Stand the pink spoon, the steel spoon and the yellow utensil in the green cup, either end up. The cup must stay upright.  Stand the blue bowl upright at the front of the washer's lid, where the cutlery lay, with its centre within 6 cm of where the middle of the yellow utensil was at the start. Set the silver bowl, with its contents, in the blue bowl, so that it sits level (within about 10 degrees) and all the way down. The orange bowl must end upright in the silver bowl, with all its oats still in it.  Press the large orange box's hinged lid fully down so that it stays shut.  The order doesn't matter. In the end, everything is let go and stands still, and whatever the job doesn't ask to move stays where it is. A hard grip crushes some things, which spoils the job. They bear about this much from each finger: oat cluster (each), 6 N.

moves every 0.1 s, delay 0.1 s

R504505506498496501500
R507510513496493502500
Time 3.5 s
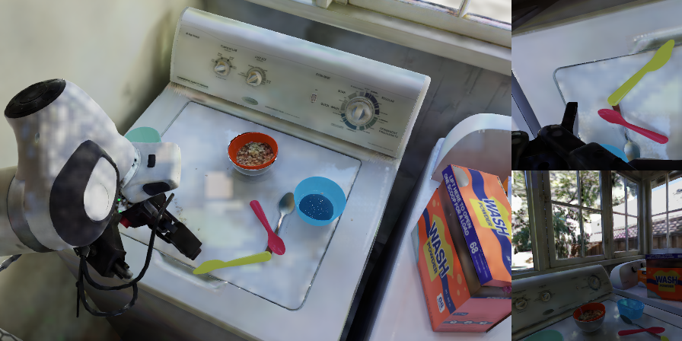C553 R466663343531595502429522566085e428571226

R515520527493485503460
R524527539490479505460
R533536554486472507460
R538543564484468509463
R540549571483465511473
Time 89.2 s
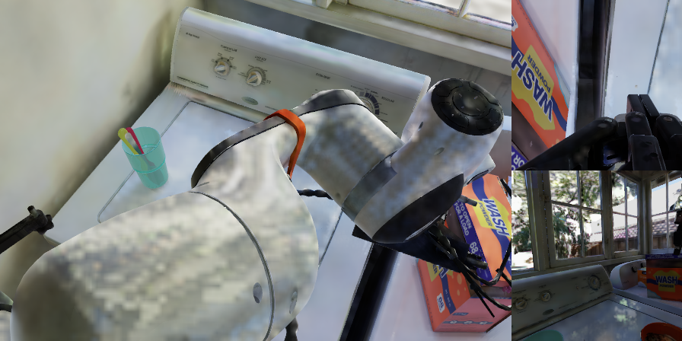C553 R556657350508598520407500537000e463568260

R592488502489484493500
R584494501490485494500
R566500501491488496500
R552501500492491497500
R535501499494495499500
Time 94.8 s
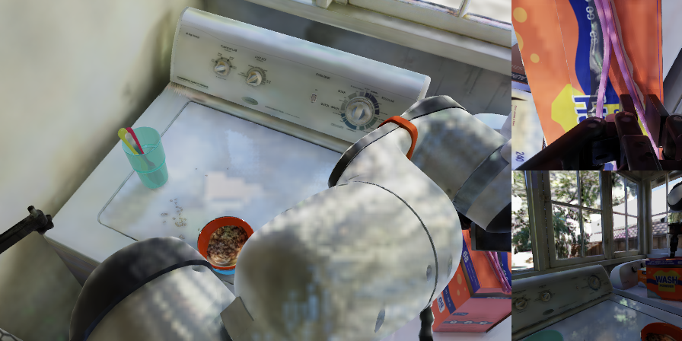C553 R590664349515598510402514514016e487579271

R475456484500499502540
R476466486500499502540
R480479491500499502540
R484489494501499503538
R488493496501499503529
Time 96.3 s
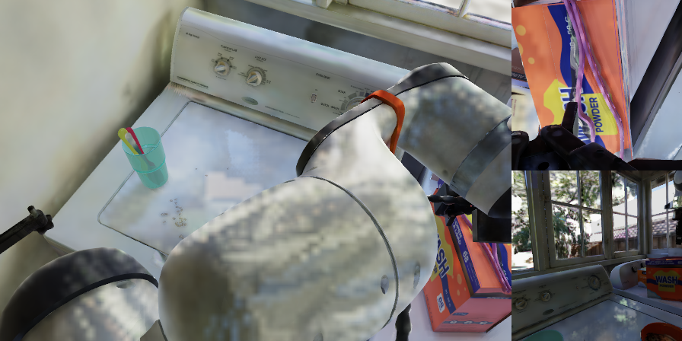C553 R583650344514599510402512514085e478573266

R501502501
R501502501
R501502501
R501502501
R501502501
R501502501
R502501501
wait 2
R502499501
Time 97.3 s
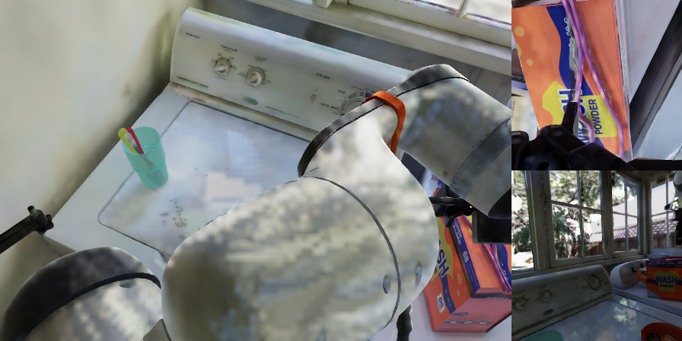C553 R583651343513599510402512514085e479573266

R502499501
R502499501
R502499501
R502499501
R502499501
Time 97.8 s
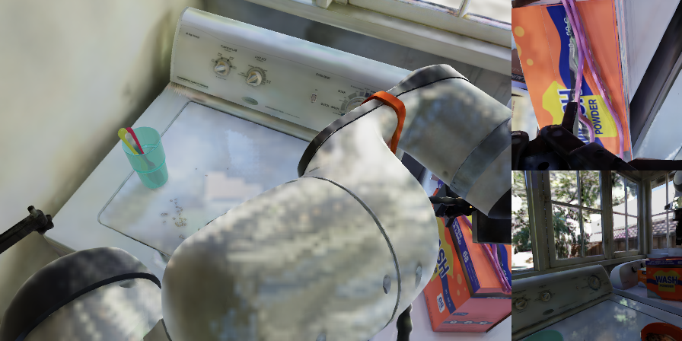C553 R583651344513599510402512514085e479573266

hold
hold
hold
hold
hold
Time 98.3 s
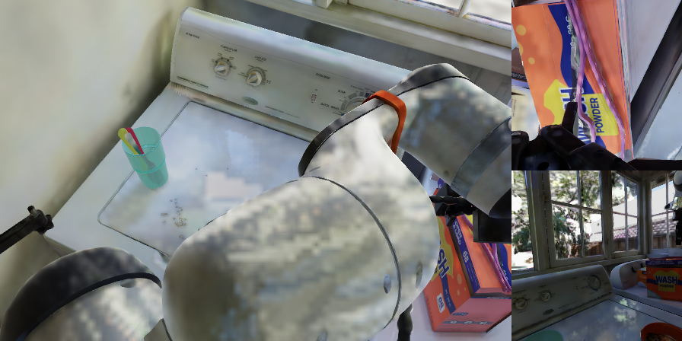C553 R583651344513599510402512514085e479573266

done
